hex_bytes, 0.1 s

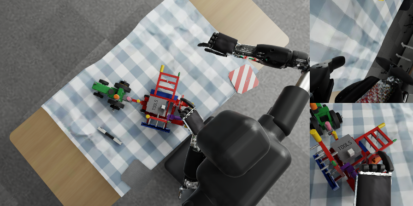R 215 962 351, -69 68 24, -69 -72 7, 50, tips 15 12 147, -2 86 141, -2 40 81, -17 39 79, -33 39 78. L 119 970 94, -45 50 74, 4 -82 58, 61, tips 8 8 147, 22 92 138, 14 40 79, 28 40 75, 44 41 72. Camera 1104, 0 99 10, 100 0 0

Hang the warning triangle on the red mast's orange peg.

80984F81084E86182E81880080080080080080080080080080080080080080080080080080080080080085F800800800800800800800800800800800800800800800
